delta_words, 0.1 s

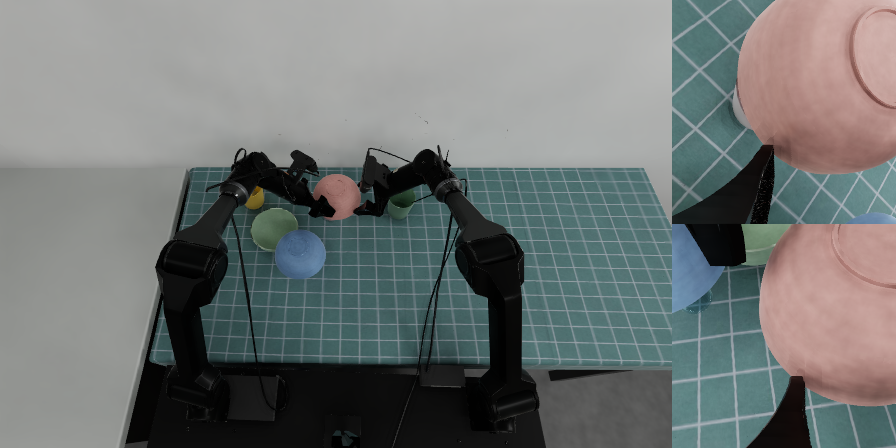R 58 823 507, -65 75 9, 15 1 99, 77. L -52 804 480, 61 79 7, 59 -40 -70, 100. Camera 947, -1 89 46, 100 1 0

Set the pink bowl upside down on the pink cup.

R left 21 up 5 away 6 tipaway 1 cw 1 tipleft 1 close 2 L right 2 down 1 away 5 tipaway 1 cw 3 tipright 2 open 1
